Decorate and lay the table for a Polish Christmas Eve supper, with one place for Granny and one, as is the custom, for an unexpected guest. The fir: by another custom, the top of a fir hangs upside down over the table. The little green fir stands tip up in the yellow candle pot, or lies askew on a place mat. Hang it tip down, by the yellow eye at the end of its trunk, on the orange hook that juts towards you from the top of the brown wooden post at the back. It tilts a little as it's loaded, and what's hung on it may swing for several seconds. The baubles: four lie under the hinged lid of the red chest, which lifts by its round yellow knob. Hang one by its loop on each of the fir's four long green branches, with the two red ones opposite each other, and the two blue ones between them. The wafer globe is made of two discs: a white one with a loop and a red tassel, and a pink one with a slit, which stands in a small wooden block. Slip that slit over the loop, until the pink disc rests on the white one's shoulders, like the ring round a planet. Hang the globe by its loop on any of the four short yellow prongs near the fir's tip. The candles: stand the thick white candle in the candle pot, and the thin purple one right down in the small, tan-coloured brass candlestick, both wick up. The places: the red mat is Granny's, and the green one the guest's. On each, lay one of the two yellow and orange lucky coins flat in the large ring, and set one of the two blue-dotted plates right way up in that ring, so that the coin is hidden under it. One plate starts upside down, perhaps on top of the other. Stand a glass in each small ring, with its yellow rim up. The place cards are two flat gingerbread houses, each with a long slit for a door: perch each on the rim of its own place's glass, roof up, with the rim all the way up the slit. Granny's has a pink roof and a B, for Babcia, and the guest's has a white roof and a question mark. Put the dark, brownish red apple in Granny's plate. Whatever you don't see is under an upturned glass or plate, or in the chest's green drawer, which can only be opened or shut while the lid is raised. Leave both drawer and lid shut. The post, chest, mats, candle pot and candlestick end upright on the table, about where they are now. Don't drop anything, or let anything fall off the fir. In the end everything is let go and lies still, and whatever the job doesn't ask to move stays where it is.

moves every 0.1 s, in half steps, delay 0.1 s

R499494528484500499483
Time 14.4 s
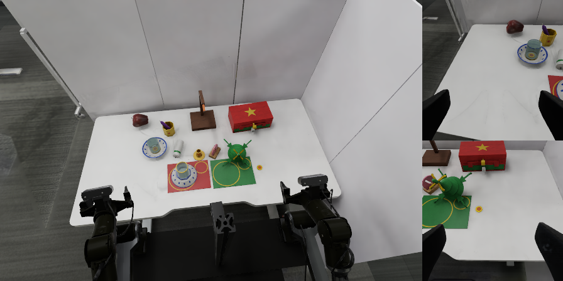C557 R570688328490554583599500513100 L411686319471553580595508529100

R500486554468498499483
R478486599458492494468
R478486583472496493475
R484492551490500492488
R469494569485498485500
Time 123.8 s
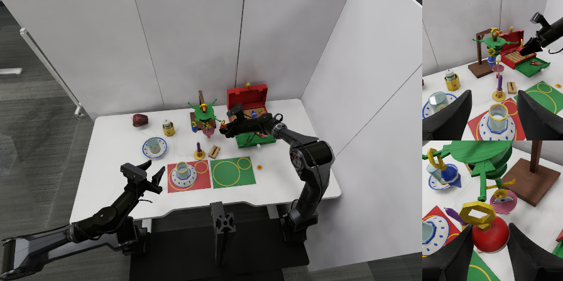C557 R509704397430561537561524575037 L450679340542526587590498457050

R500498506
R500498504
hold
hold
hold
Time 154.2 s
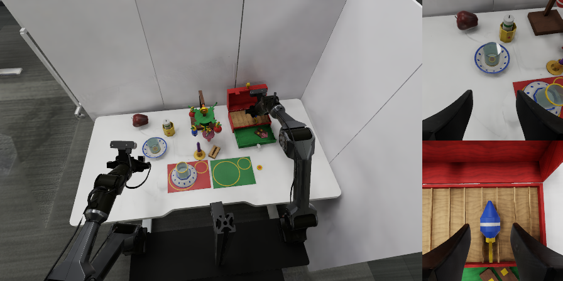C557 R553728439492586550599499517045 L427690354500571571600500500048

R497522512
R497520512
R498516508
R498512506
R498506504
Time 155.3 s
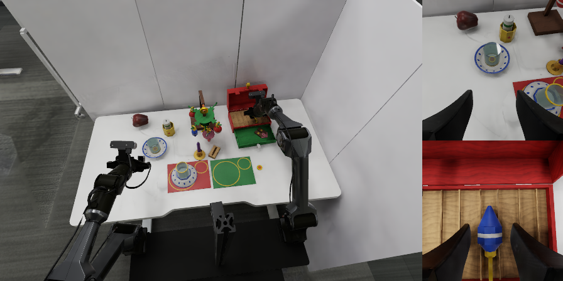C557 R553733441492586550599499517030 L427690354500571571600500500048

R500500500500500502470
R500500500500500500476
R500500500500500500476
R500500500500500500476
R498480498 L525510515500510498500
R498460498 L551518528500520494500
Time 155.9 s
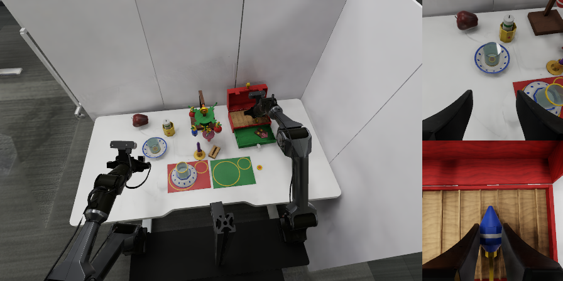C557 R553732441492586550599500517025 L427690354500571571600500500048

R485444481489520518490 L596522556511532486500
R472432463480540533490 L627526576517538481500
R456438450472560549490 L644514589531532477500
R446450444468566555490 L646502593541524476500
R438458443465568557490 L639486574545514474500
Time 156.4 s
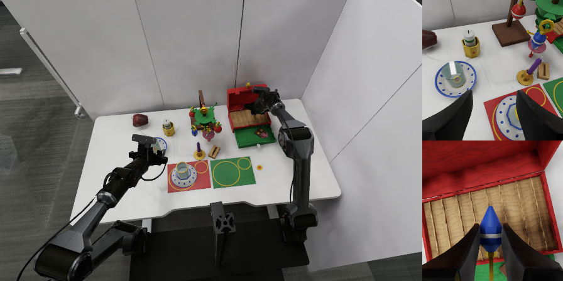C557 R550722437486589543597521488025 L451694368525559577597490476048

R450472458476546539490 L596494550542494490500
R450470462476546539490 L590496542552474498500
R444468463474552543490 L563504519546466508500
R432466459468564553490 L546502496540468512500
R426466465467568557490 L521498489524478511500
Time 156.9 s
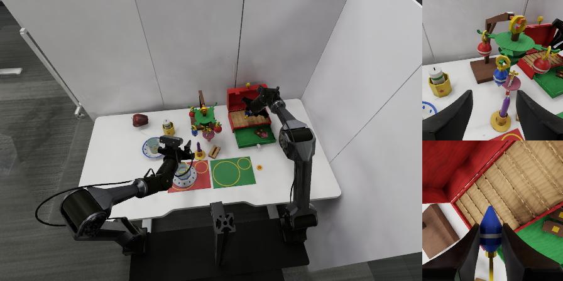C557 R541717431474590536573543447025 L472694375520531593598494481048

R423468473469568559490 L508498494512488507500
R425474485469566561490 L504498498504496502500
R426478497471568561490 L506498500
R430480509473568561490 L508500500
R431484515471568563490 L508500500
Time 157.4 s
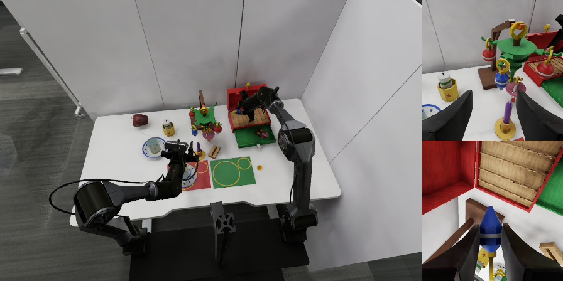C557 R528711431457582538517549415025 L472694374514527595599498486048

R433486513465564563490 L506500502
R432488509461560564490 L504500502
R428480497453550562490
R425466487447544562490
R435464479454528550490
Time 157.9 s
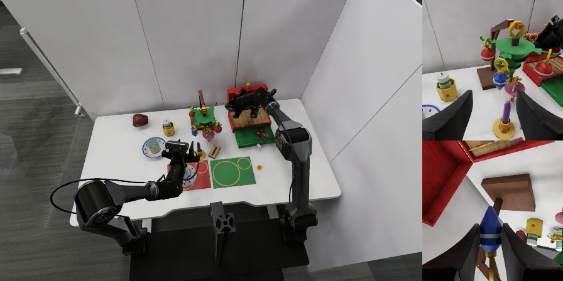C557 R517707435442570542462522410025 L472694374514527595599498486048

R445470472460516538490
R461486472475504521490
R473496477486500509490
R481500481492496504490
R485502483494496502490
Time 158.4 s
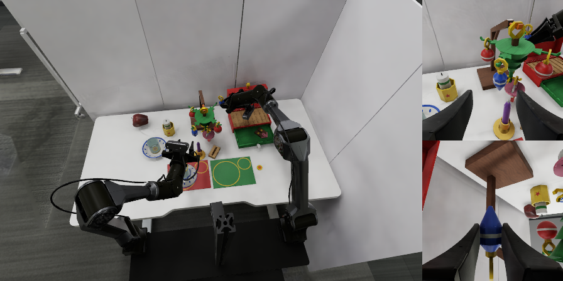C557 R512704433435566538451503413025 L472694374514527595599498486048

R485502483494496502490
R485502483494496502490
R489500485494496502490
R492500490
R496500494
hold
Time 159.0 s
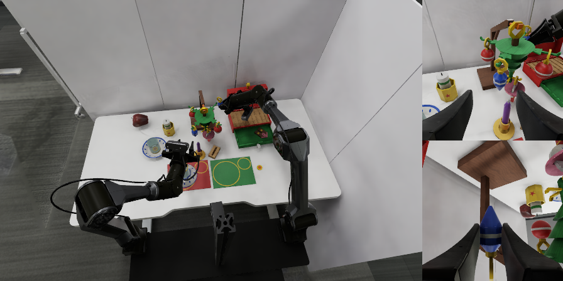C557 R510704431434566535453500412025 L472694374514527595599498486048

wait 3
R496500494
R491500486
R487502479500498498490
R487500475
R489500481
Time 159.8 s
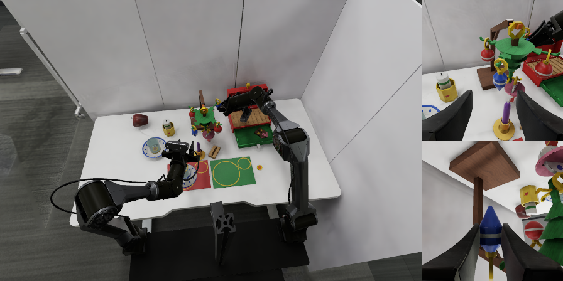C557 R507705427433567532455498411025 L472694374514527595599498486048

R491500484
R491504486
R489506485
R492508490
R494508494
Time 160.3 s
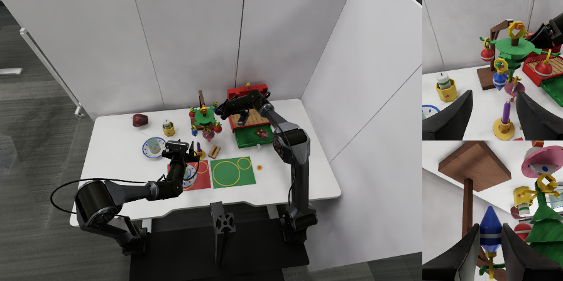C557 R504706423433567532455498411025 L472694374514527595599498486048

R500504498
hold
R504498502
R504498504
R504498504
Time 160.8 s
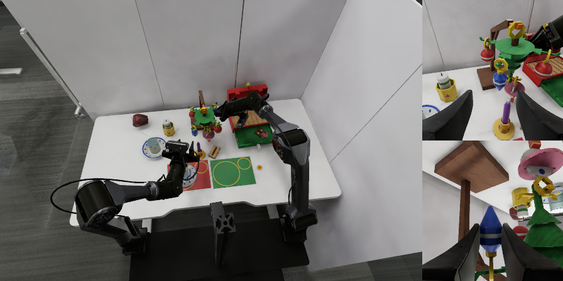C557 R504707423433567533454498411025 L472694374514527595599498486048

R504498502
hold
hold
hold
hold
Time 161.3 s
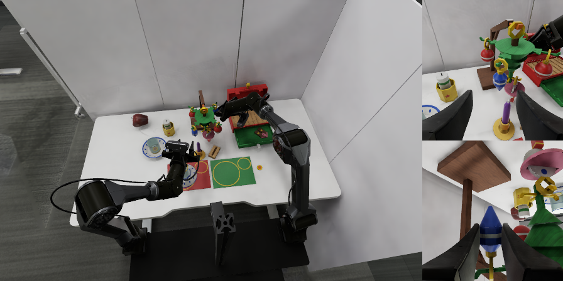C557 R504706423434567534454500411025 L472694374514527595599498486048

R500500500500500500525
R500500500500500500525
R500500500500500500520
hold
hold
hold
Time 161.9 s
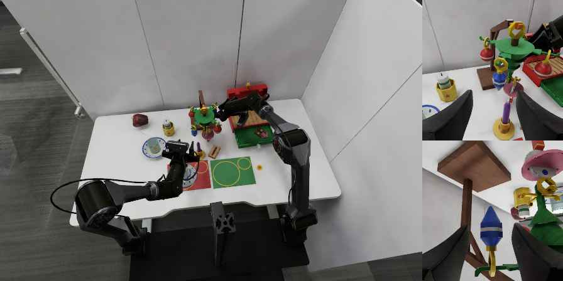C557 R504706423434567534454500411048 L472694374514527595599498486048

hold
R514488493 L499512474496504506506
R531474485 L498526450489506512506
R549458472506494494500 L478566417472508507512
R564448463513490489500 L455596398456506498510
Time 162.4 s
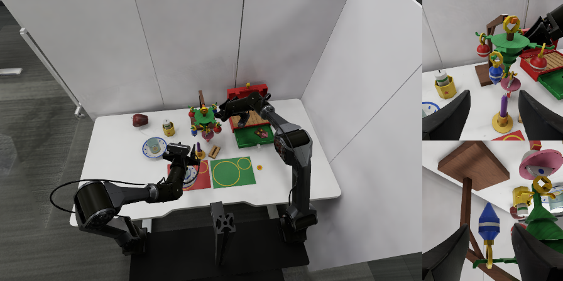C557 R507703421434566535454501411048 L473697368516532593598501483058

R573450445531474469500 L446626401452496492513
R573458431548458452500 L448638410452488490509
R574466421557448440500 L469612441474484497500
R576472421561444435500 L487586467494484508500
R567482435551452442500 L495546488504490508500
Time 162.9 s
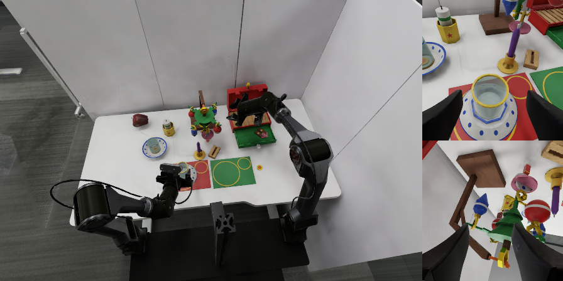C557 R520691407443572540485539409048 L466720353512553584599497488071

R558488449544460450500 L492518496506494504500
R537496474525476469500 L492504498
R522502491513488483500 L494504496
R512504503504496492500 L494504496
R510504502 L494504496
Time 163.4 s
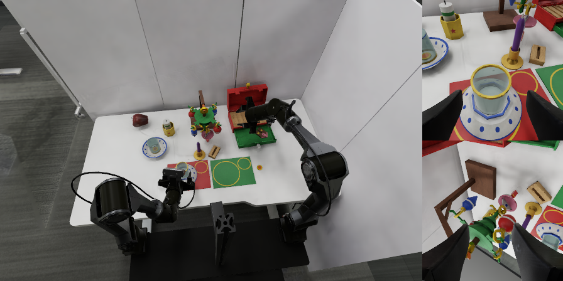C557 R526689400450575544510555417048 L466722353509550586600498490071

R510504504 L492504496
R508504504 L492504496
R508504502 L494504498
R506502502
R504502502
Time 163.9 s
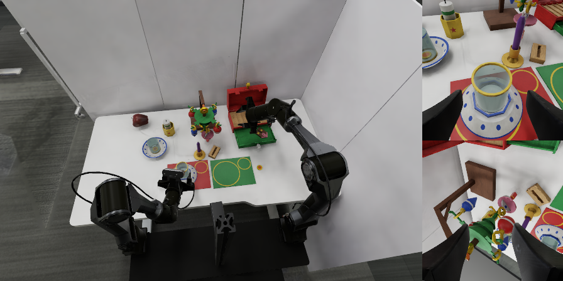C557 R527689400451575544511555418048 L465722353509550586600498490071

hold
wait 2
L499502512500498500500
L499506522500496500500
L501510530
L510512535
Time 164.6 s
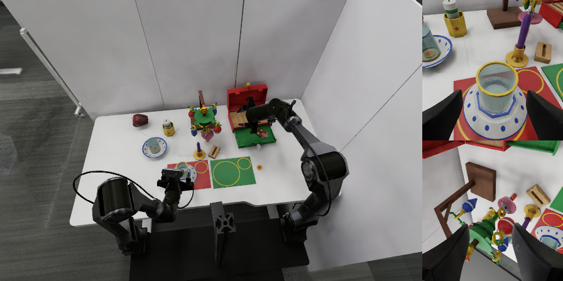C557 R527689400451575544511556418048 L463724355506551586600500493071

L514512535
L517510533
L517508529
L515508527
L513506523
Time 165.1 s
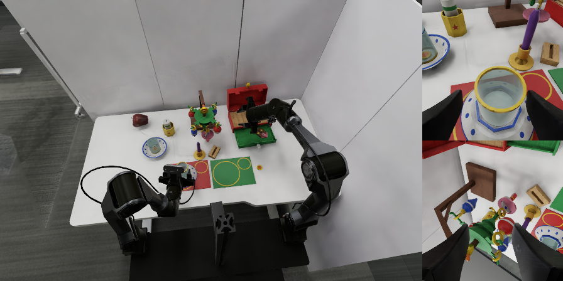C557 R527689400451575544511556418048 L464728360506552585600500493071

L511502519
L511498515
L511494513
L512494511
L510494508
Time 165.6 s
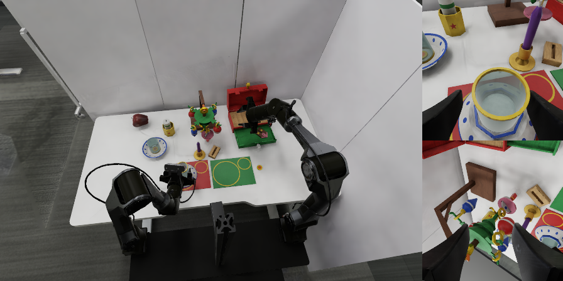C557 R527689400451575544511556418048 L464729361506552585600500493071

L510494508
L510492508
L508494506
L506496502
hold
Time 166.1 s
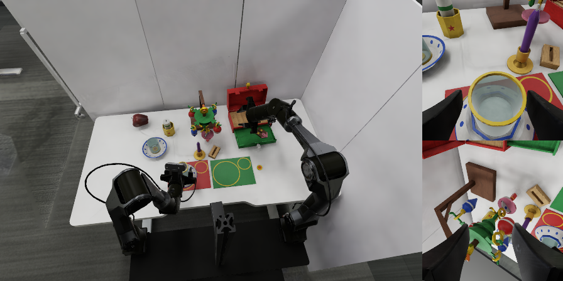C557 R527689400451575544511556418048 L465728362507551586600499492071

hold
hold
hold
L500500500500498500460
L500500500500498500460
L498500500500498500460
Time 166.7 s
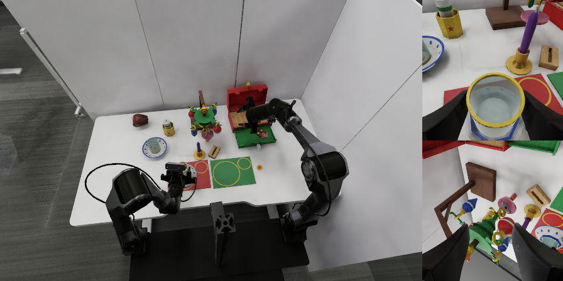C557 R527689400451575544511556418048 L465728362507551586600498492053

L498500500500500500460
L500500500500500500460
L500500500500500500460
L500480500
L502458500
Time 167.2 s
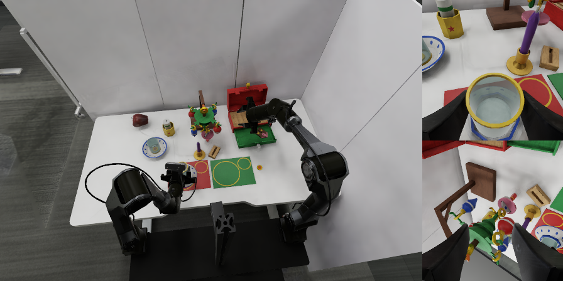C557 R527689400451575544511556418048 L465728362507551586600499493053

L545442516502508504490
L591438532504518506490
L636454540502528510490
L660468539500532510490
L671494532496532510490
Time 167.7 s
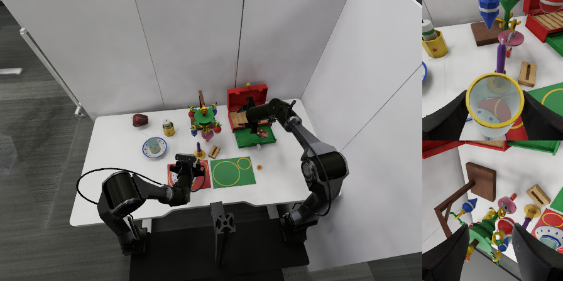C557 R527689400451575544511556418048 L483717369514549586599502483053

L673514522490532508490
L673526516490528504490
L674530514490524500490
L673532516496520496490
L671534518500516492490
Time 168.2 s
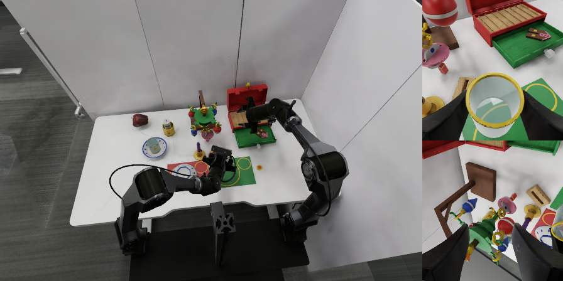C557 R527689400451575544511556418048 L519722375527554580594502467053

L632542514502510492490
L592552510504506492490
L548546504502504496490
L524532501
L514506501
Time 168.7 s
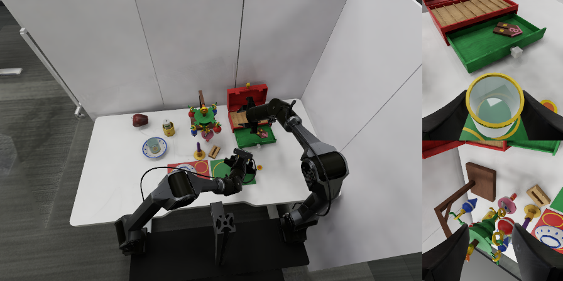C557 R527689400451575544511556418048 L536733377531552579593500464054

L510500498
L508500496
L508500496
L508500496
L508500496
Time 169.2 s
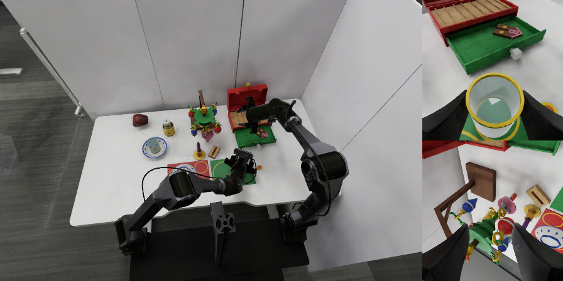C557 R527689400451575544511556418048 L536733377532551580593499464054

L506500496
L506500496
L504500496
L504500496
L502500498
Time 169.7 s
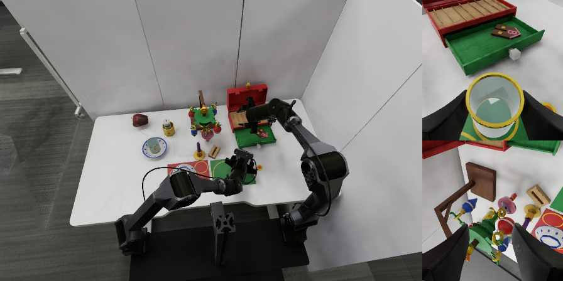C557 R527689400451575544511556418048 L537733377532551580593499463054

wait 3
L502500498500500500518
L502500498500500500518
L500500498500500500514
L498502502
L496502504
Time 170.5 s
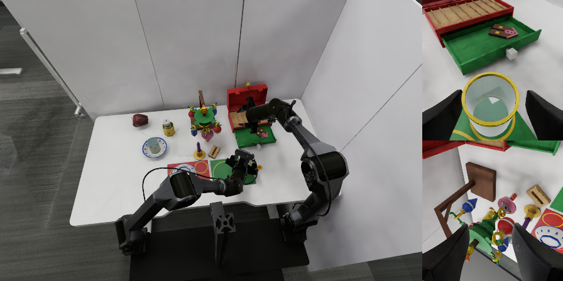C557 R527689400451575544511556418048 L538733376533551580593499462070

L496502504
R509520486505492486500 L489492487
R515542473507484474500 L481482471
R538572446508466450500 L470462455496506500500
R557586424509452434500 L460438448494512498500
R576590411501442428500 L431412467482526493500
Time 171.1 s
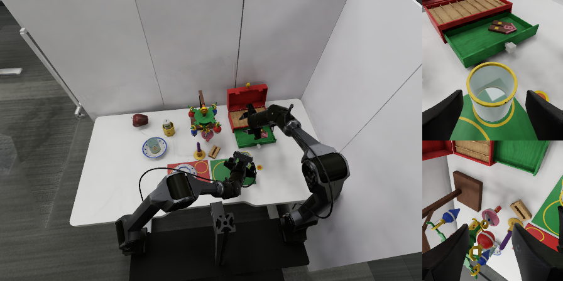C557 R534700393463584539535552422048 L534730371535553577591499460070

R590590410495438428500 L407396484472540491500
R594590412489436429496 L378398495468534493500
R594596412483434429500 L362408496470524495500
R574606421489432433500 L355424485476512499500
R551614430497428438500 L353436477478506501500
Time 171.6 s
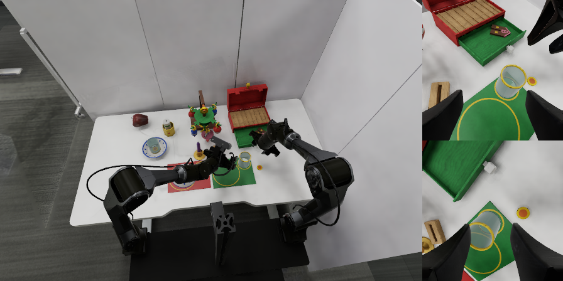C557 R552721375495597524583517447045 L510709369552563557581484444070

R518594453504440458500 L371454476484500501500
R495568474507452476500 L391466477488496503500
R486534491506474490500 L433484485494496504500
R488514497504488496500 L464496490
R494504498 L486502493
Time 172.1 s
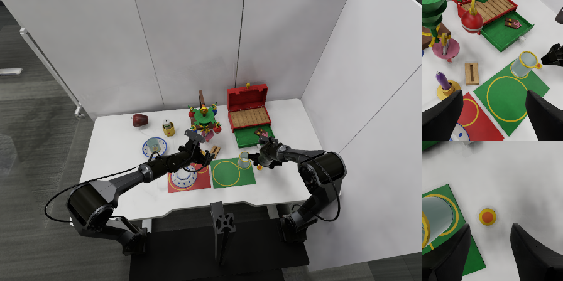C557 R554735369506596526597500476045 L492701366551568553582481446070

R496502498 L492500496
R498502496 L494498496
R496502496 L492498498
R498502496 L494500498
L496500498
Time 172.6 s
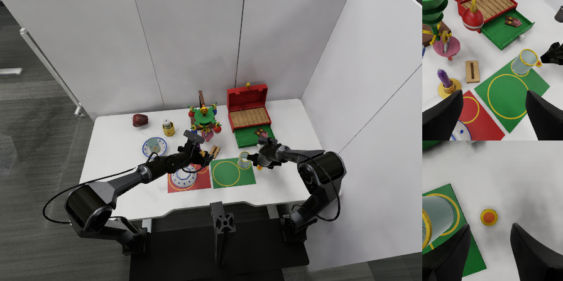C557 R553735369507596527597500476045 L491702365551568553582481446070

hold
hold
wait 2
R500510504500502502500
R498520510
R499528512
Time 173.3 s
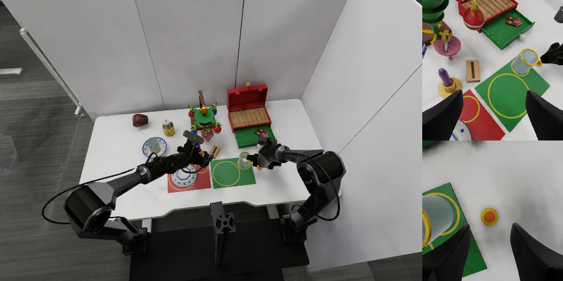C557 R553736369506596526597500476045 L491702365551568553582481446070

R501532514500504500500
R503532512
R505530512
R506526510
R506522508
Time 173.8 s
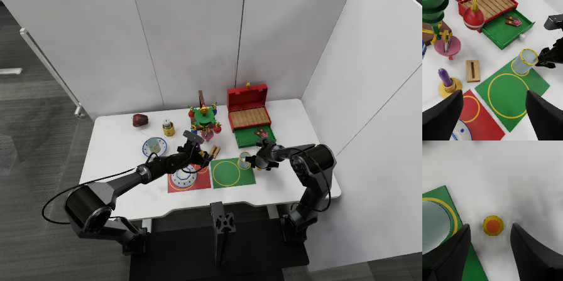C557 R553743371507596526597500476045 L491702365551568553582481446070

R506518506
R508514504
R508508502
R506504502
R504502502
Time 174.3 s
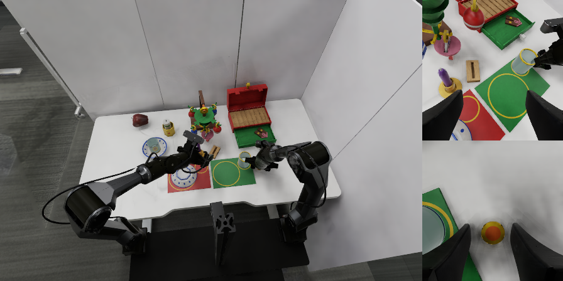C557 R553746371507596526597500475045 L491702365551568553582481446070

R504500502
R504500502
R504500502
R504500502
hold
hold
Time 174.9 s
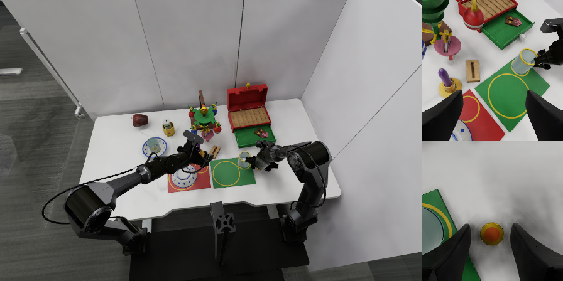C557 R553746371507596526597500475045 L491702365551568553582481446070

hold
hold
R500500500500500500460
R500500500500500500460
R500500500500500500470
R500500500500500500476
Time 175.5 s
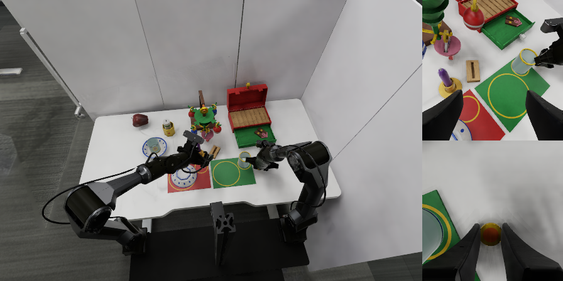C557 R553746371507596526597500474024 L491702365551568553582481446070

R500500500500500500477
R500500500500500500477
R500482500 L474490503500494500500
R500464500 L448480506500490500500
R495446476502498502490 L402468506500482504500
R488434451 L370462502502476506500
R451450424502490502490 L348466491502468510500
